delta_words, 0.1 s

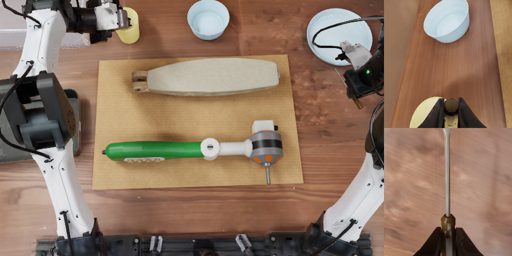R 405 852 369, -4 100 -4, 93 5 36, 11. L -177 781 534, 75 58 33, 8 43 -90, 11. Camera 917, -1 95 31, 100 1 0

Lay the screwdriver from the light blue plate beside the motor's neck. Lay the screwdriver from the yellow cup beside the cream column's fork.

R right 8 up 16 away 3 tipaway 2 tipright 2 close 11 L right 2 up 64 near 1 tipaway 5 close 11
